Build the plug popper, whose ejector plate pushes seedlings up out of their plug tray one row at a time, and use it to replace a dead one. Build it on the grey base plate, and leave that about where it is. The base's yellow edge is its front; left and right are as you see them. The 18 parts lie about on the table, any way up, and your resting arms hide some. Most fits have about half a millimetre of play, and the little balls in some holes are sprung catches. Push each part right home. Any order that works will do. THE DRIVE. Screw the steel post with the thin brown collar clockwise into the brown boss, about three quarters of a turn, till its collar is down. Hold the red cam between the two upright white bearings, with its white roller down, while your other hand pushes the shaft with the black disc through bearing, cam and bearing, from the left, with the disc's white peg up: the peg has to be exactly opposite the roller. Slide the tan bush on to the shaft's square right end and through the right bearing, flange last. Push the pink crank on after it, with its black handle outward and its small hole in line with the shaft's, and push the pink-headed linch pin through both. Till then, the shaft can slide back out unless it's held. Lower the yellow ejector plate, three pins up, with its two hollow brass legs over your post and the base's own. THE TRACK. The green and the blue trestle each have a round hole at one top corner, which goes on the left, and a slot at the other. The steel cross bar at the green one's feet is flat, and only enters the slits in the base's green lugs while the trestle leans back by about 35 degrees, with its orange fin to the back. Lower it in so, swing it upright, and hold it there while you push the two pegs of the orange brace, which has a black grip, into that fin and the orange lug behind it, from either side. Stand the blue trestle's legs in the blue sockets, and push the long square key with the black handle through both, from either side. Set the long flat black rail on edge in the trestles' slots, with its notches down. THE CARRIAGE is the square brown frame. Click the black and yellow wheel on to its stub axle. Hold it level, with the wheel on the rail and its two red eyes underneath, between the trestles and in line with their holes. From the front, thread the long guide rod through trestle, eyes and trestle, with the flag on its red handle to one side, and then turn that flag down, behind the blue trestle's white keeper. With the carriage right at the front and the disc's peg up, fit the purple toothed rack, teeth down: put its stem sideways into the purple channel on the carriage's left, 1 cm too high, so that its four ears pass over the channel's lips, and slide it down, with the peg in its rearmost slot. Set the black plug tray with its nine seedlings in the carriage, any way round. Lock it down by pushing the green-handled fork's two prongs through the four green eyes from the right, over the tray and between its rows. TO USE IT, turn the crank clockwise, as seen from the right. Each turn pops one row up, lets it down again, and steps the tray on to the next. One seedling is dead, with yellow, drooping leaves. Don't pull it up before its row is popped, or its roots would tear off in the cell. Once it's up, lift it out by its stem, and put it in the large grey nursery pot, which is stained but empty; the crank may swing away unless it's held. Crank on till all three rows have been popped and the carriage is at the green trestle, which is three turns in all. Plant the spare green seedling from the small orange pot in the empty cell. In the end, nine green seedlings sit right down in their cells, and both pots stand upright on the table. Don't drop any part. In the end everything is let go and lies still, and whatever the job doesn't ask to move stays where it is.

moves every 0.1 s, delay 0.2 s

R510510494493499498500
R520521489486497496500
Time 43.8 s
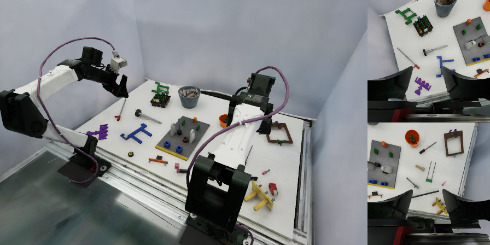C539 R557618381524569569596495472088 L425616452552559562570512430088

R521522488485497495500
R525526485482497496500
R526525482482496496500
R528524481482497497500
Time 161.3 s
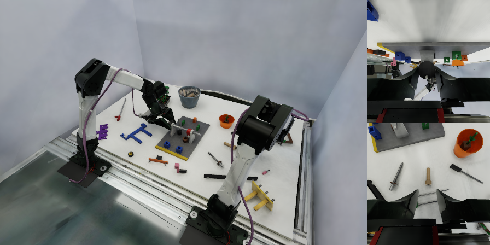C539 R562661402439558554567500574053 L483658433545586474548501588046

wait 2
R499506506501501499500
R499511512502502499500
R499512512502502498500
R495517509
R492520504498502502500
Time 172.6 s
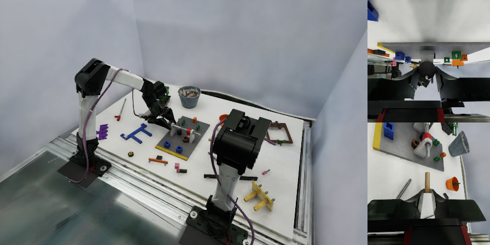C539 R538658404441539570539437568023 L483658433545586474548501588046

R493486507507500496490
R498486509506501496490
R497488508505501496490
R496491507504501496490
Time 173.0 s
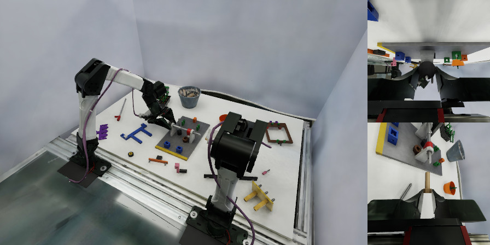C539 R534657404439537571535433565024 L483658433545586474548501588046

R497492506503501496490
R499492506503501497490
R501492506502501498490
R503493505502502498490
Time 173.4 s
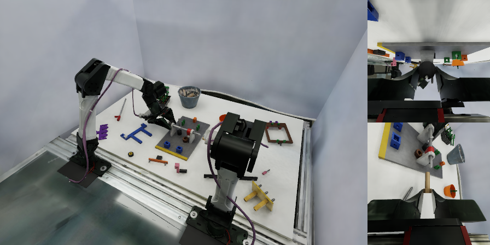C539 R531657404437536569534432566024 L483658433545586474548501588046

R503493505502502498490
R503493505503502498490
R503493505503502498490
R503492505503502498490
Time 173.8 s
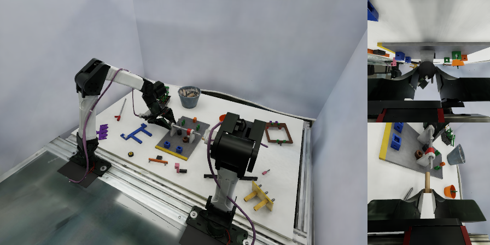C539 R531657404437536569534433566024 L483658433545586474548501588046

R504492505503502498490
R504492505503501497490
R504492505503501497490
R503492505503501497490
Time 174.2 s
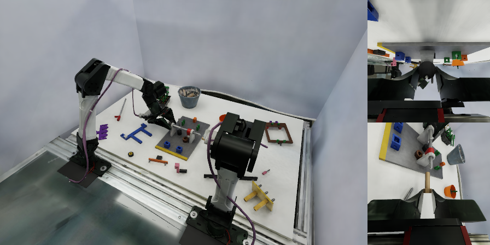C539 R531657404437536569534433566024 L483658433545586474548501588046

R504492505503501497490
R503492505503501497490
R503492505503501497490
R503492505503501497490
R504492505503501497490
R504492505503501497490
R504492505503501497490
R504492505503501497490
R504492505503501497490
R504493505503501497490
R503493505502501498490
R503495505
R503495504
R503495504
R503495504
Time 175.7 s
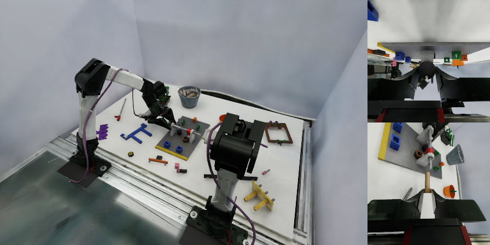C539 R531656404438536570534432565024 L483658433545586474548501588046

R503495504
R503495504
R503495504
R503496504
R502497504
R501499502
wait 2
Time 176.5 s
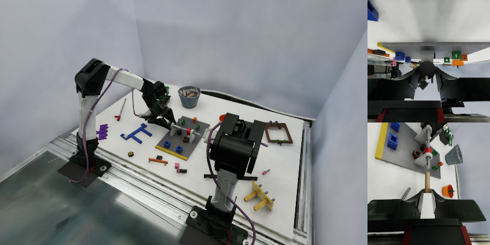C539 R531655405438536570533431564024 L483658433545586474548501588046

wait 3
R499499502
R497498503501499501490
R496498504
R496499504501498501490
R497500503
R498502502
